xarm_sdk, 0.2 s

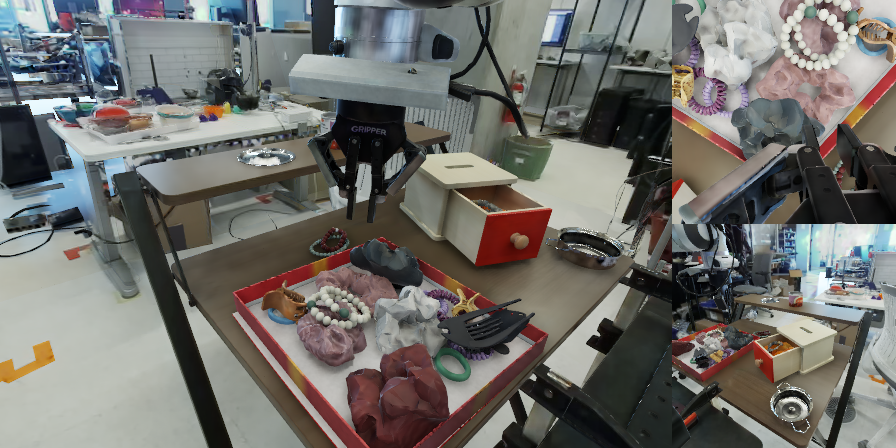R 599 133 133, 1 0 -100, 77 64 1, 22. Camera 278 428 336, 69 -55 -46, -61 -79 4
arm.set_servo_cartesian([598.6, 133.5, 133.2, 179.3, 0.4, 129.5])
arm.set_gripper_position(209)

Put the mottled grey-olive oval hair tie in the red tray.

arm.set_servo_cartesian([581.5, 42.1, 158.4, 180.3, -0.3, 141.9])
